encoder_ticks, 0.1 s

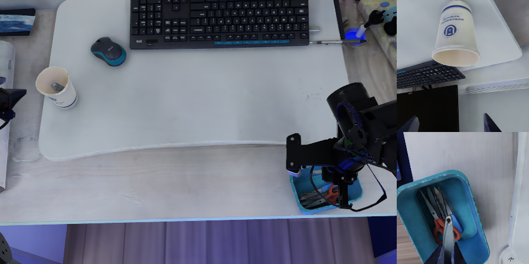R joints 19 84 67 -64 -8 -65, 265 -187 71, 6 18 -98, 99 -11 4, 9. L joints 32 99 97 -58 43 -128, 421 414 177, 62 -39 -68, 52 85 -2, 54. Camera 2 1 864, 41 7 -91, -1 -100 -8
2259,3003,2816,1323,1951,1308,9,2417,3179,3150,1391,2533,587,54

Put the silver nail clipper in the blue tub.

2227,3023,2758,1352,1939,1186,0,2417,3179,3150,1391,2533,587,56
